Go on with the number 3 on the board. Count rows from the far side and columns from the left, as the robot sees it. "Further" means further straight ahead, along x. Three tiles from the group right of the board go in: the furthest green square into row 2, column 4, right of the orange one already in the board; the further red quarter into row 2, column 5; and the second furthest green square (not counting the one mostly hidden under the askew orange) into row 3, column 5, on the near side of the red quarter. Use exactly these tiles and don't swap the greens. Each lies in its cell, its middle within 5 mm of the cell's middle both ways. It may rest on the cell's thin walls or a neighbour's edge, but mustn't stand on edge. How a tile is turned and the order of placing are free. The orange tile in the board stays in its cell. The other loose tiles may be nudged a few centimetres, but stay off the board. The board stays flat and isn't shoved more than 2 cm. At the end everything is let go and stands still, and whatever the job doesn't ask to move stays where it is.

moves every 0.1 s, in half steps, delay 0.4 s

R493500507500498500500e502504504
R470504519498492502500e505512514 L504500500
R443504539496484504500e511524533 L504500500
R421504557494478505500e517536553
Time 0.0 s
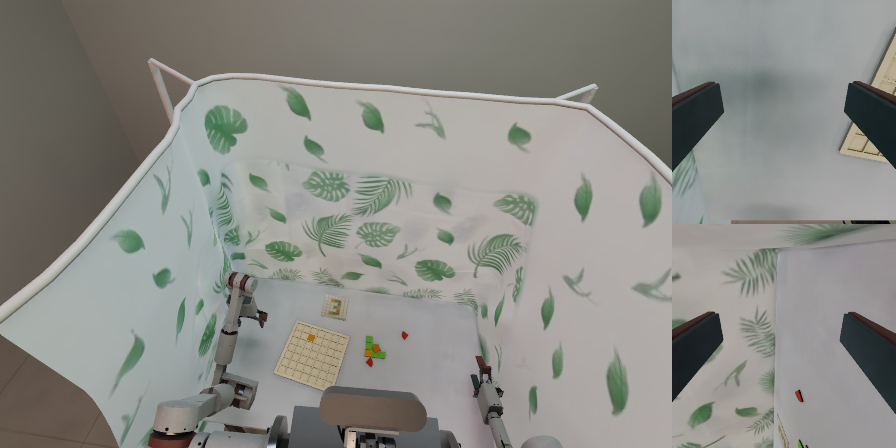C546 R626798372510537592498593463079e572776222 L426798406504600501600496492078e415780345

R408504569490474505500e522544570
R402502573488470503500e526550588
R406504573486472499500e529548598
R416504568482476496500e534544609
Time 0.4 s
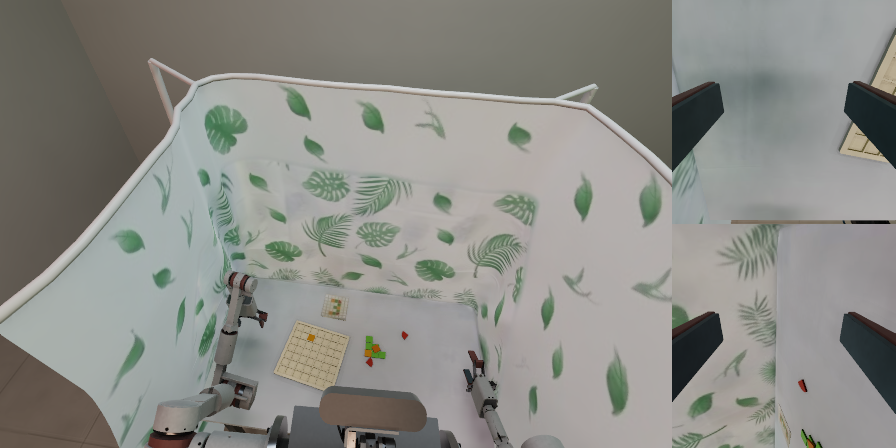C546 R618799378502538592498592462079e574780227 L426798406504600501600496492078e415780345

R433500562477480492500e535538619
R455498554475486490500e536530627
R480494548475492488500e536520627
R506490544474500484500e535510625
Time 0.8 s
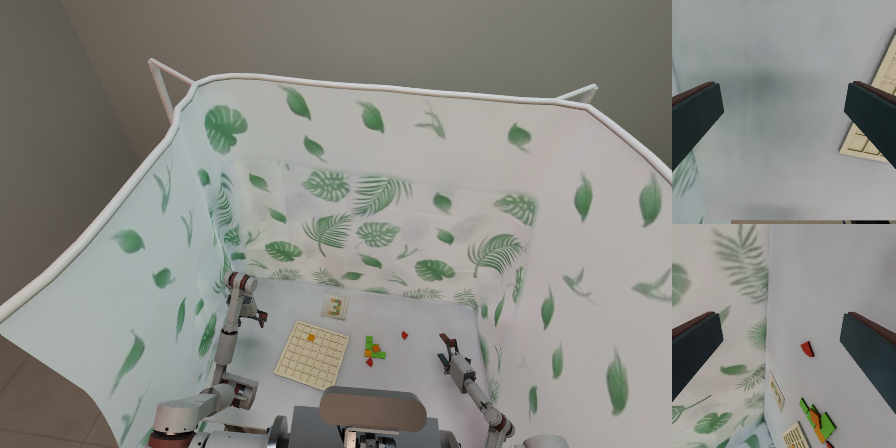C546 R597801394482548586505588452079e580789246 L426798406504600501600496492078e415780345

R523482536476508482500e535500617
R535476527478514484500e531494604
R538474519483514486500e526488590
R535474515487514487500e520488570
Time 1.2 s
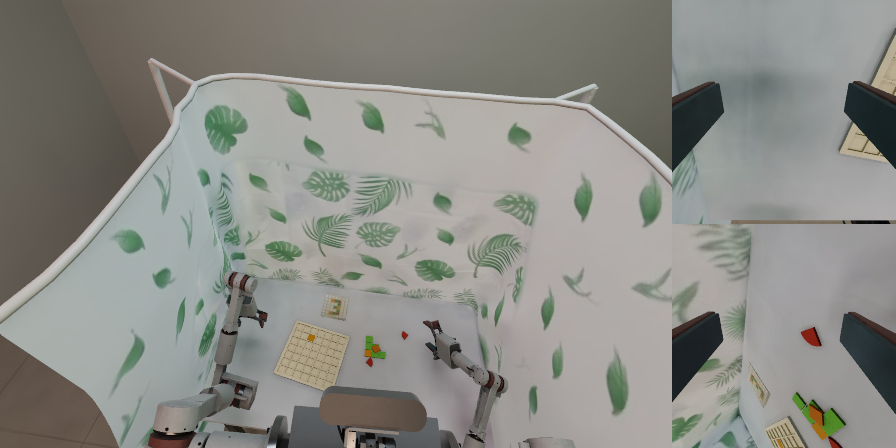C546 R589802405479566572515575436079e588795273 L426798406504600501600496492078e415780345

R529478509491512491500e515488553
R518486504495508494500e509494527
R508496499e503498508
R502504496
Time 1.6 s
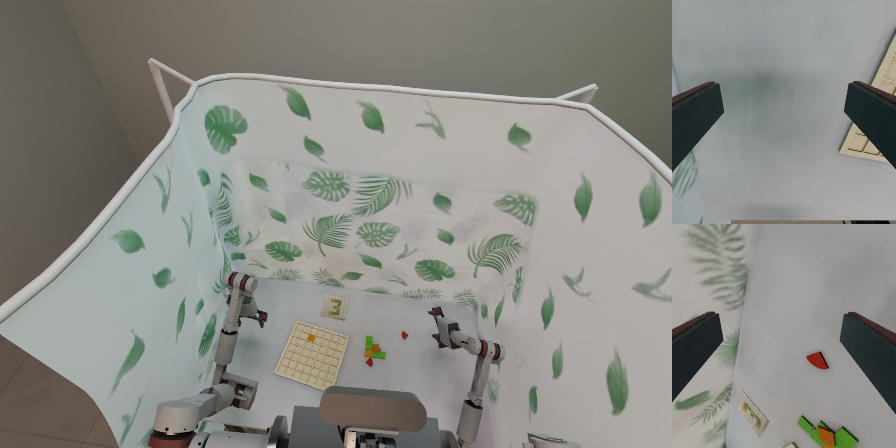C546 R596797410493578562515562423079e594794294 L426798406504600501600496492078e415780345

R499506494
R500504496
R502506496
R501506494
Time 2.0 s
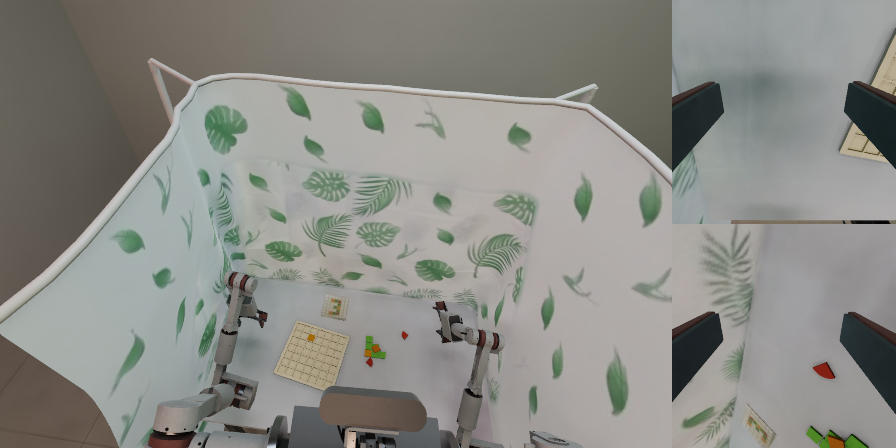C546 R599793412498580560513560421079e596792301 L426798406504600501600496492078e415780345

R500504496
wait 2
R496504500498496498500e500500504
R484512505493486495500e501496512
R469522511489474489500e500492524
R457532514487464485500e501488534
R447538515482454482500e502484544
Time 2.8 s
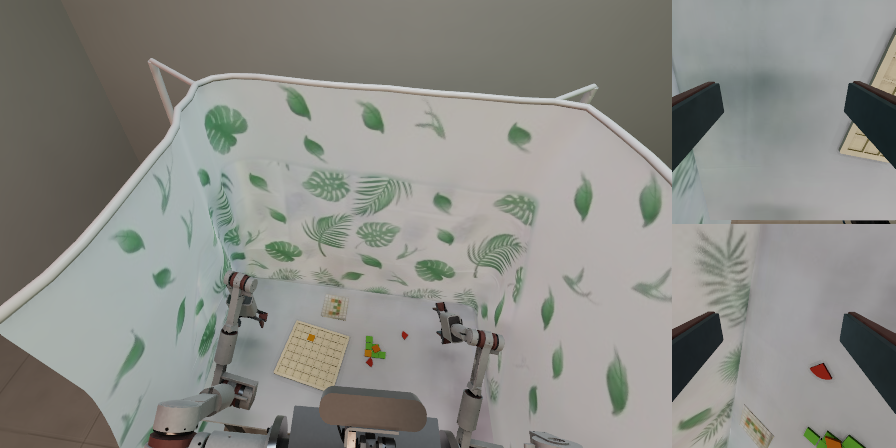C546 R599795412498581559514559420079e596792301 L426798406504600501600496492078e415780345

R443540513478446478500e501480554
R443542511476440478500e501476558
R448540505476438478500e501472558
R456534502478436478500e503470560
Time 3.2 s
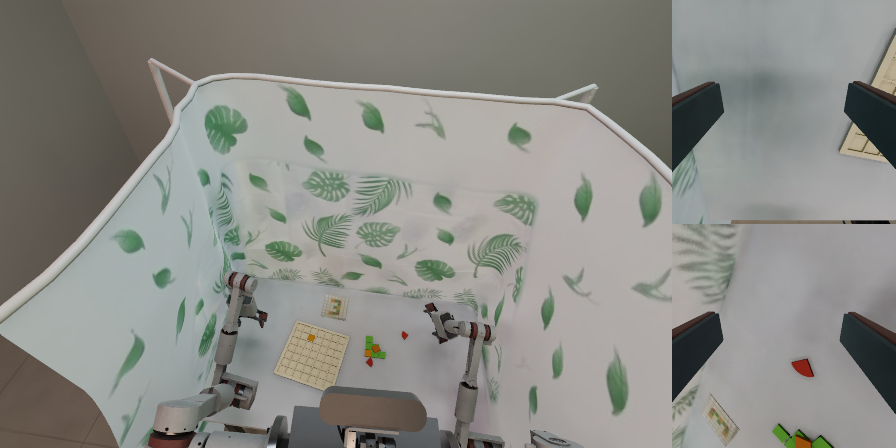C546 R592801413495586550538548421079e596790306 L426798406504600501600496492078e415780345

R464532497476436478500e503468558
R473528492474440480500e501466556
R481520492476446484500e501468550
R489512491481454488500e502472542
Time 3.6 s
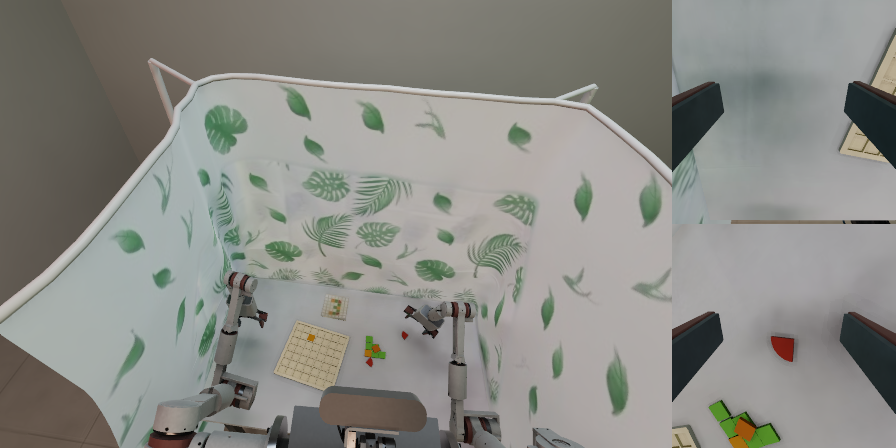C546 R580811414492595530578525442079e597785318 L426798406504600501600496492078e415780345

R495510492483462489500e501476534
R499506494487472493500e500480526
R500502496494484497500e501488514
R500500500498494498500e501496506
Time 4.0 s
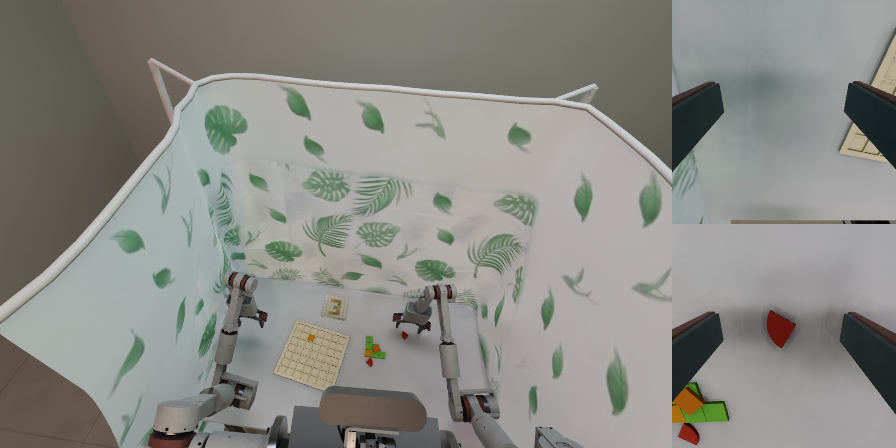C546 R574817411496600509598505479079e597778329 L426798406504600501600496492078e415780345

hold
hold
hold
hold
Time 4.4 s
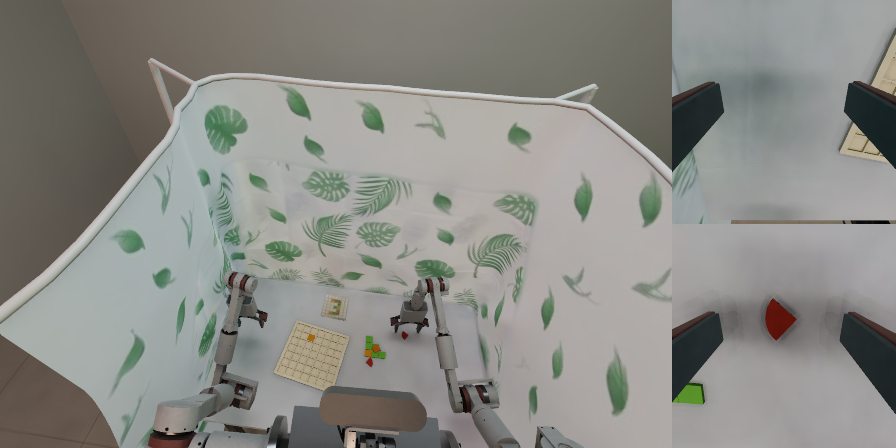C546 R573818410500600500600500497079e597775334 L426798406504600501600496492078e415780345

R500504498500498500460
R500506496500496500460
R500506496500496500468
R500506496500496500487
R500506496500496500500
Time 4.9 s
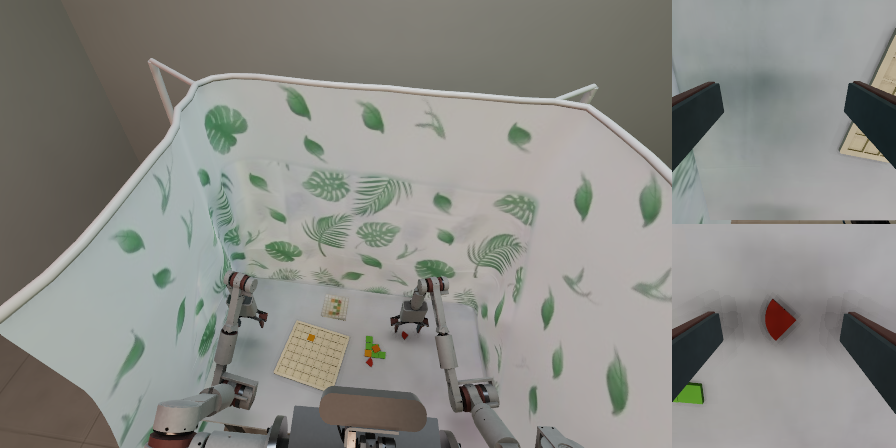C546 R573818410500600500600500498075e597775334 L426798406504600501600496492078e415780345

R500504496
R500506498
R500506500
R500506500
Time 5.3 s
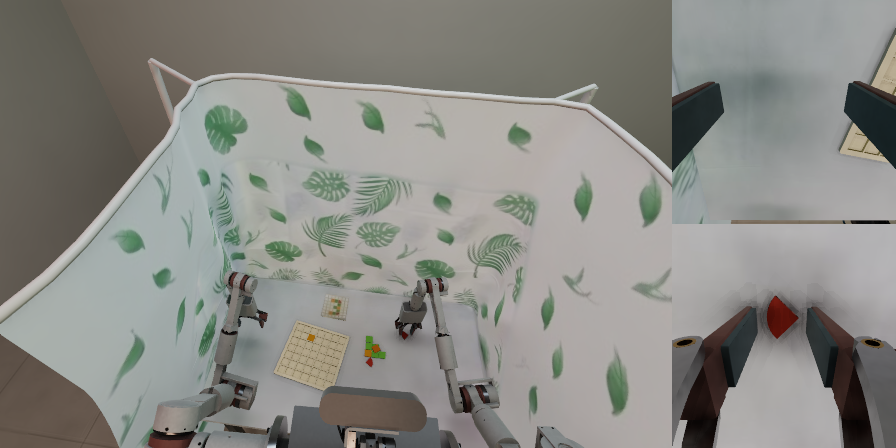C546 R573819409500600500600500501037e597775334 L426798406504600501600496492078e415780345

R500508500
R502508500
R500508498
R500504498
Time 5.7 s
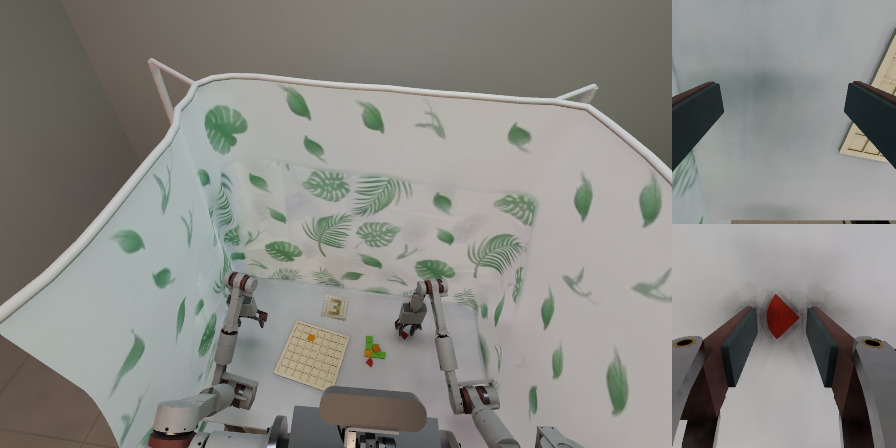C546 R573820409500600500600500502037e598776333 L426798406504600501600496492078e415780345

hold
hold
hold
hold
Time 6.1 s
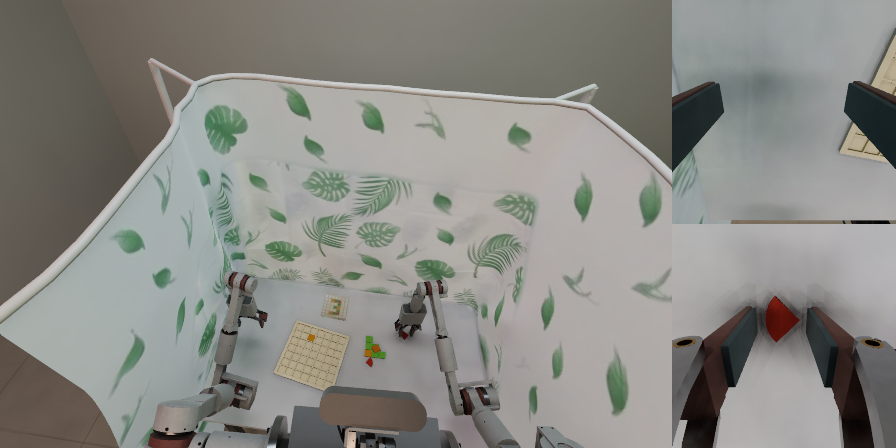C546 R573821409500600500600500502037e598776333 L426798406504600501600496492078e415780345

R500504500
R500506500
R500508500
R500508500500498500480
R500508500498498500480
R500504500500500500487
R500502498500500500493
R500502498500500500493
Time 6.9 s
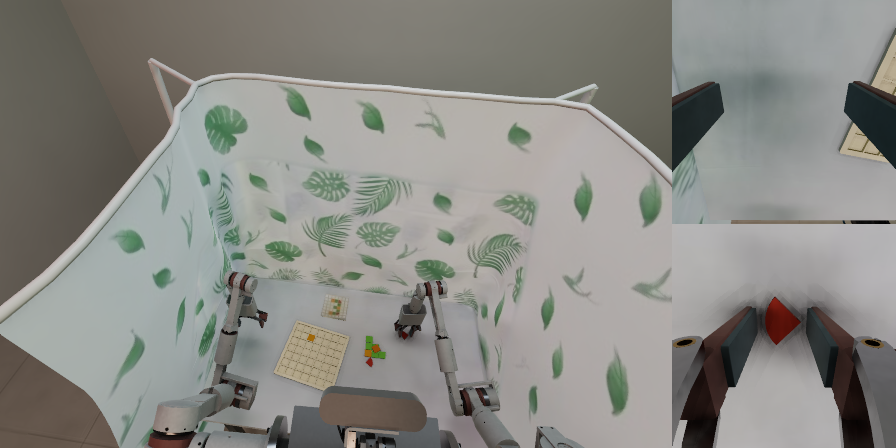C546 R573822409500600501600500502034e598776332 L426798406504600501600496492078e415780345

R500504500500500500493
R500486500
R500470498
R492452501
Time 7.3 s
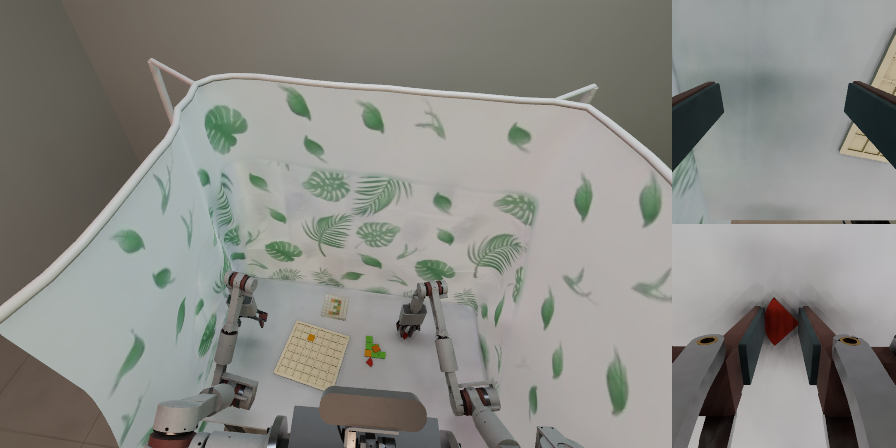C546 R573822409500600500600500502025e598776333 L426798406504600501600496492078e415780345

R484442501
R488466501
R496496502
R500506502
R500508500
R500500500
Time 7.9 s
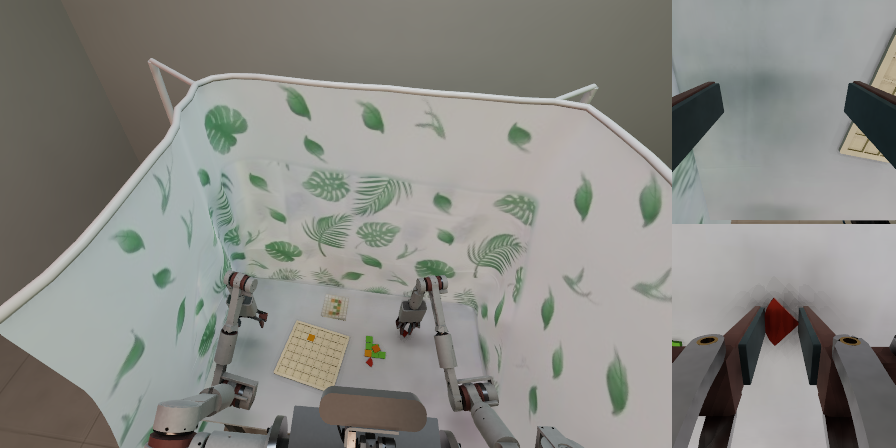C546 R571814408500600500600500503025e597774335 L426798406504600501600496492078e415780345

R500500500
hold
hold
hold
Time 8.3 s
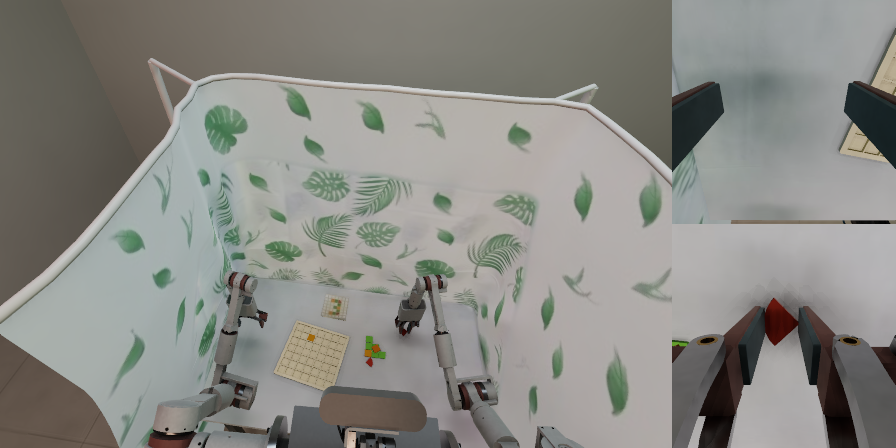C546 R571814409500600500600500503025e596774335 L426798406504600501600496492078e415780345

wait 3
R482500504500496500490e496496502
R434496508502488504490e481486514
R374494509503476506490e464476523
R332492507503468506490e449460535
R309492495502466504490e439450538
R305496479500466502490e433442538
R319498470500468500490e431438534
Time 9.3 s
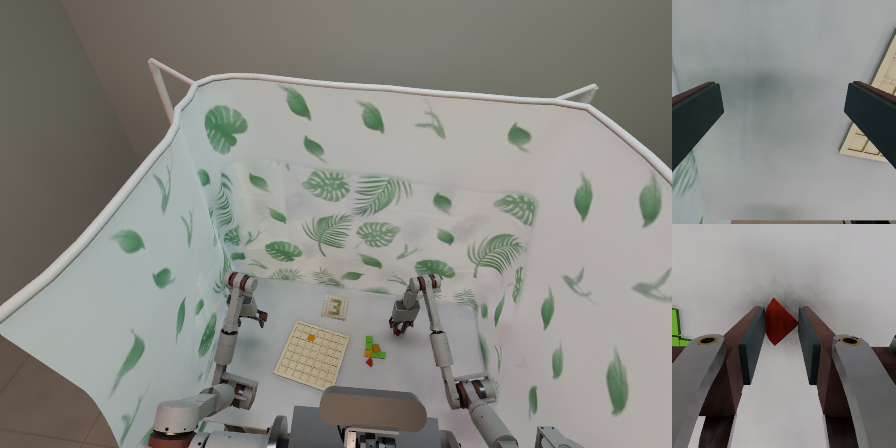C546 R561815409498600500600502509025e593772337 L426798406504600501600496492078e415780345

R346506466502476498490e434438528
R381510471502482496490e444444521
R414510482501488494490e451448516
R443506489503494494490e463460509
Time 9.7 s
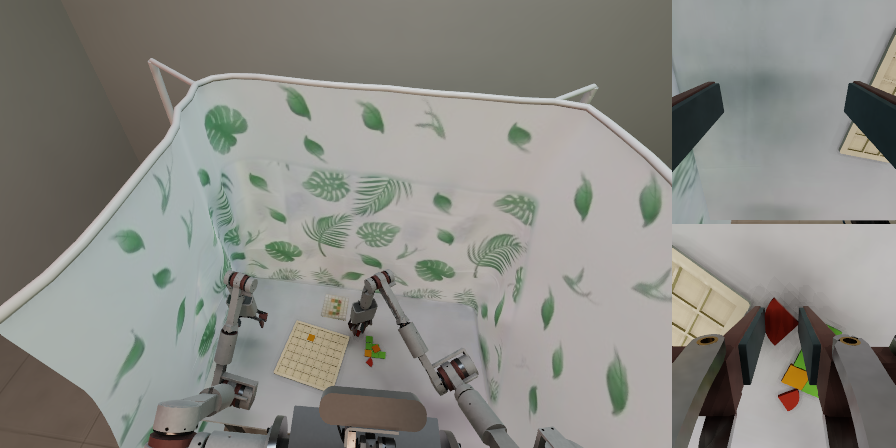C546 R521814407494600500594505533025e581761344 L426798406504600501600496492078e415780345

R469502493e480480504
R490500499e494494501
hold
hold
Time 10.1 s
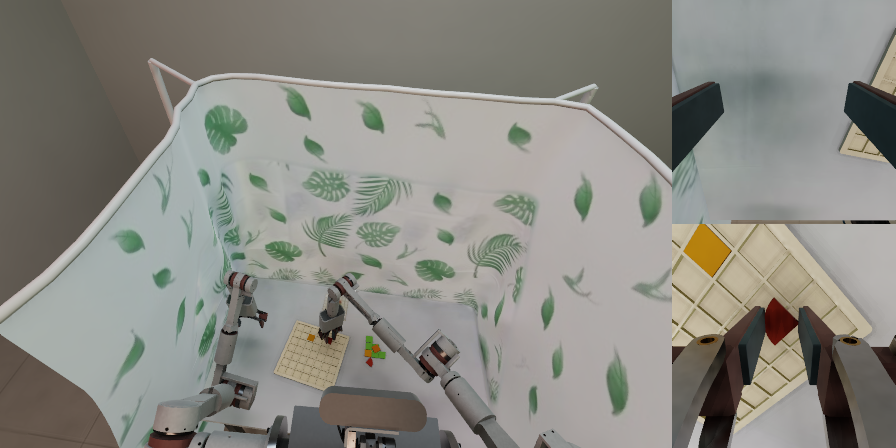C546 R497816401497600500590503544025e569750349 L426798406504600501600496492078e415780345

hold
hold
R500504500
R500506502
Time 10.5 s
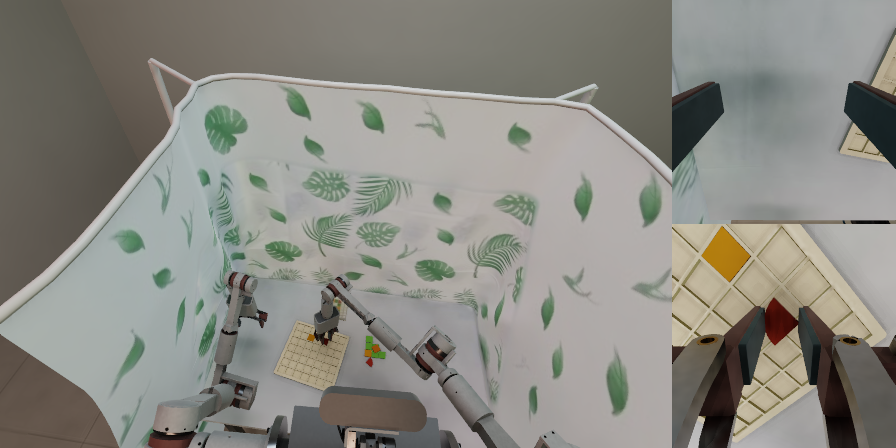C546 R494816401498600501589501545025e567747350 L426798406504600501600496492078e415780345

R500506502
R502506502
R502506502
R500508502
R500508502
R500506502
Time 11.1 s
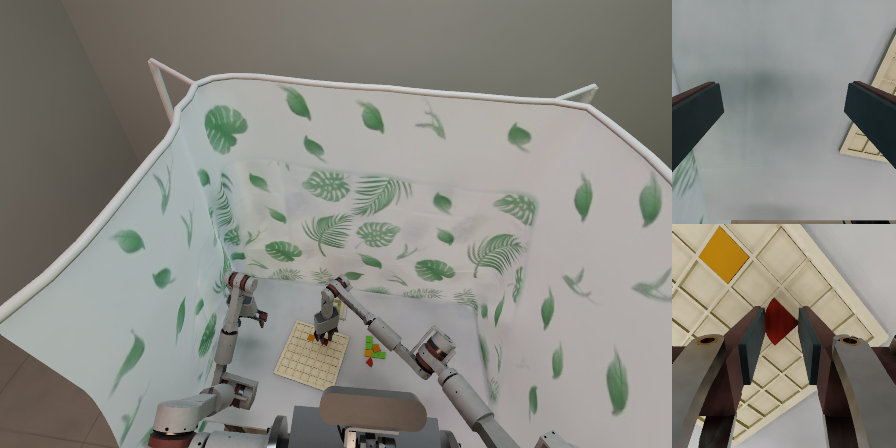C546 R494817401498600501589501545025e567747350 L426798406504600501600496492078e415780345

R500506502
R502506502e497510492
Re497510492
Re497508492
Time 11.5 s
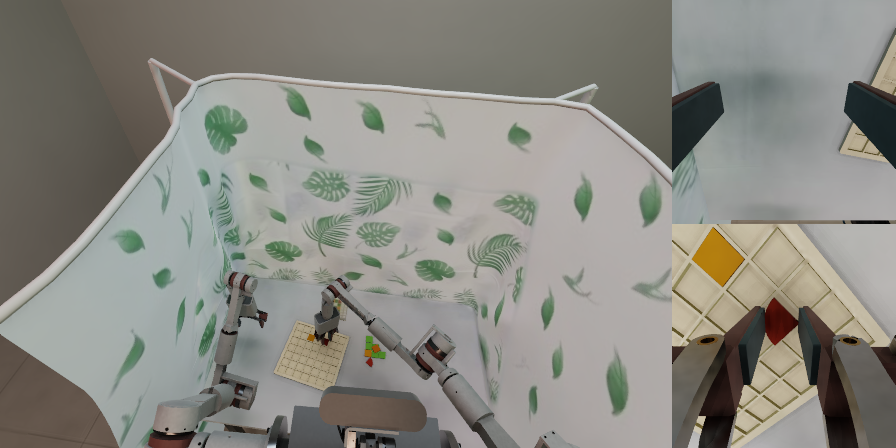C546 R494819401498600501590501544025e568747350 L426798406504600501600496492078e415780345

Re497508494
Re497508494
R500502500
R500504500
R498502500500498500508
hold
R502502502502500500514e497512490
R500500500500502500506e497514490
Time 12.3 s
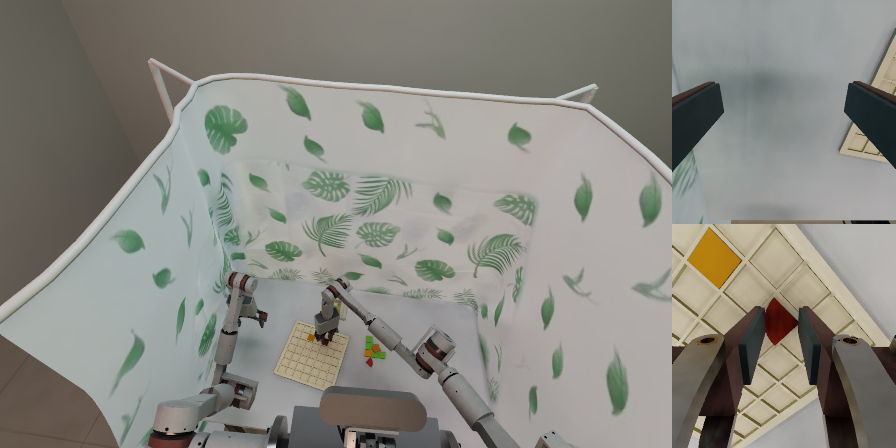C546 R494820402498600501590501544025e568746350 L426798406504600501600496492078e415780345

R498500496
R504500504e497508492
Re497512490
Re497510492
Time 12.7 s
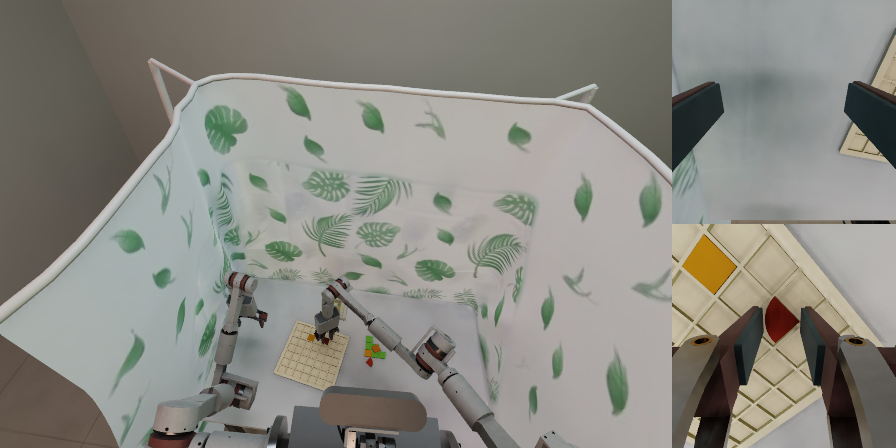C546 R494820402498600502589501545031e568747350 L426798406504600501600496492078e415780345

Re497508494
R500490500500500500506e497506494
R500480500500500500506e498504496
R500464500500500502505
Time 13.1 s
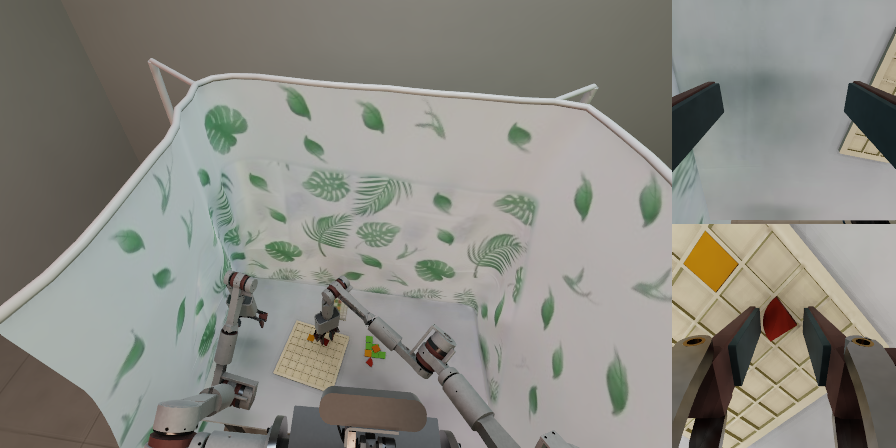C546 R495820402498600502590501544032e568746350 L426798406504600501600496492078e415780345

R500452500
R498472502e492498497
R500494502e489504493
hold
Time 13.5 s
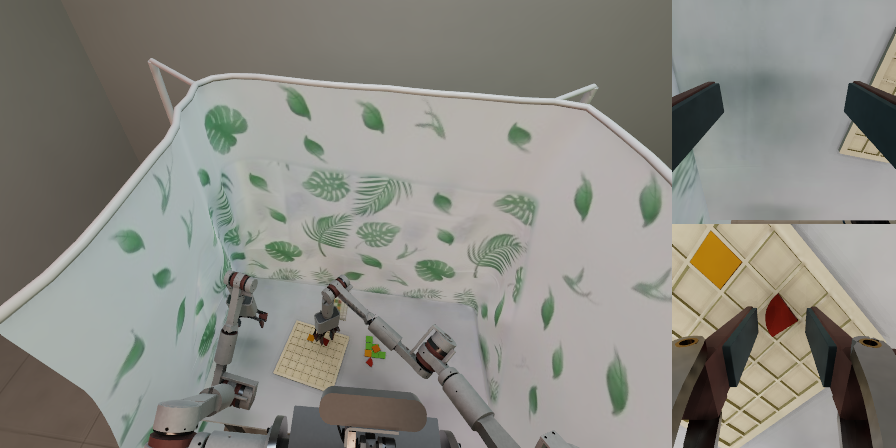C546 R495818402498600501589501545036e568746350 L426798406504600501600496492078e415780345

hold
hold
hold
R498498498e500502498
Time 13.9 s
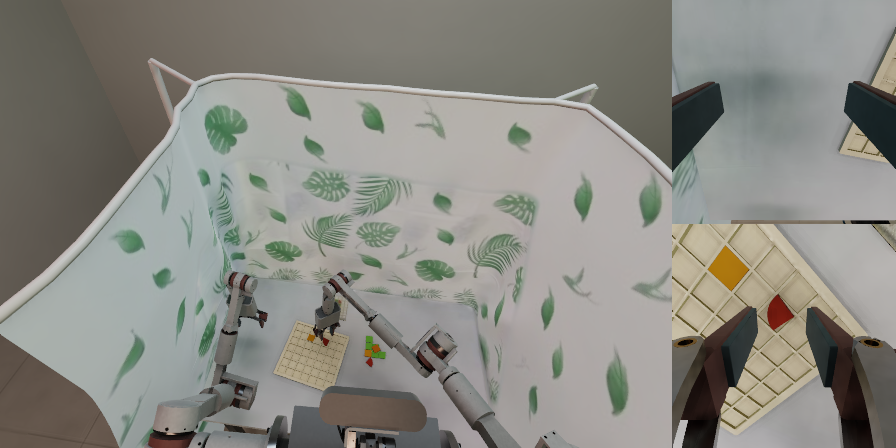C546 R495812403497600502590502544037e568746351 L426798406504600501600496492078e415780345

R489496495501506506500e503514494
R481492494501514514500e513530487
R481484494502520520500e520544478
R488476499502530526500e526556472
R499468508505538530500e531566461
R522462522505548532500e534572453
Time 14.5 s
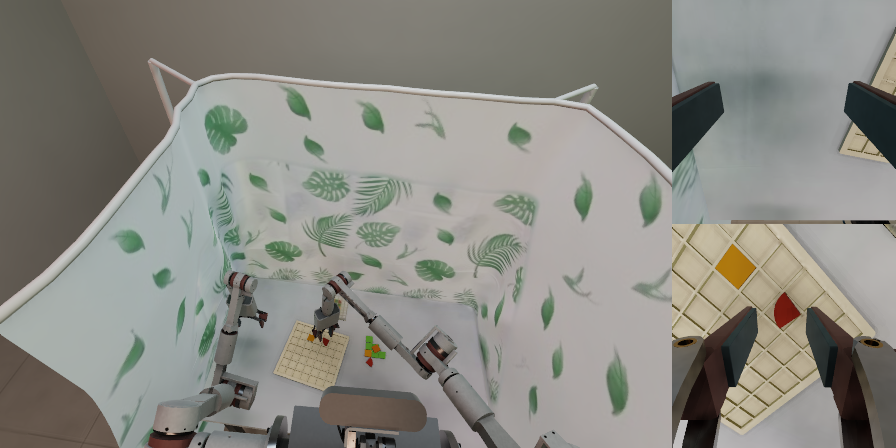C546 R493811402494600503591504542037e568748349 L426798406504600501600496492078e415780345

R554458539505558534500e537574444
R593462548505566534500e540576436
R631464554505576532500e542574428
R671476553505582528500e541570424
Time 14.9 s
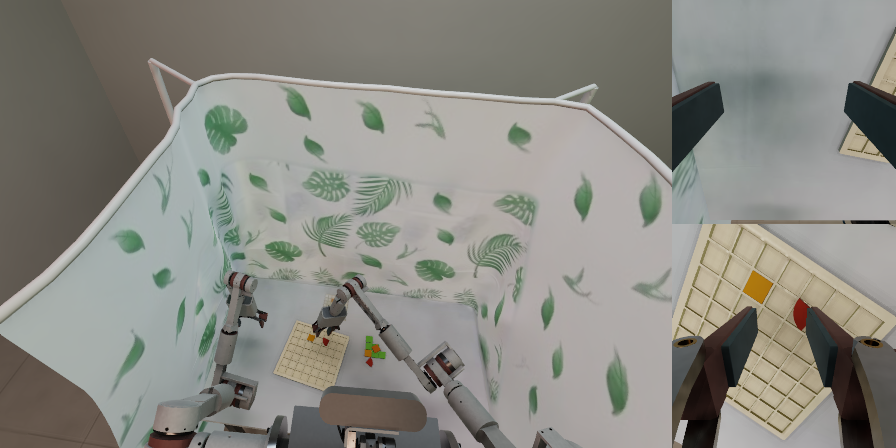C546 R492805403476597510596522518037e574760342 L426798406504600501600496492078e415780345

R704488540504584524500e543566418
R727498522504582520500e541556420
R737506501503580514500e539548420
R731506481503576510500e535540425
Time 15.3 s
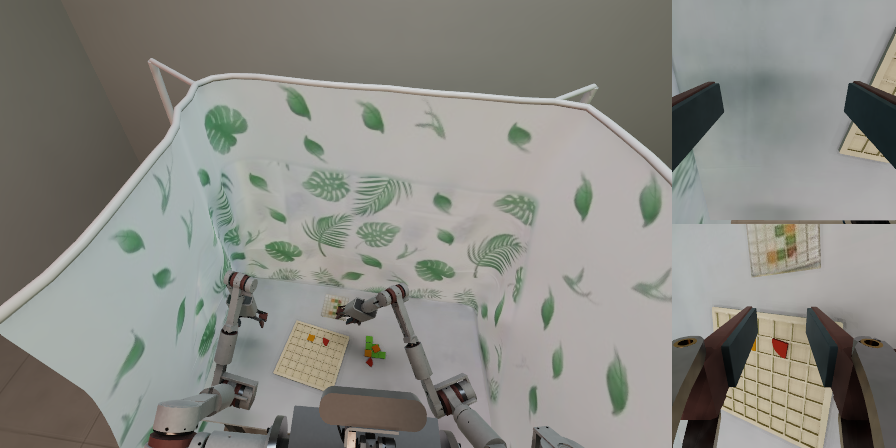C546 R514796415464588530584545470037e582775329 L426798406504600501600496492078e415780345

R708504465505566506500e532532433
R671502458504554504500e527524441
R629500462504540502500e520516458
R576502475502522500500e512508475
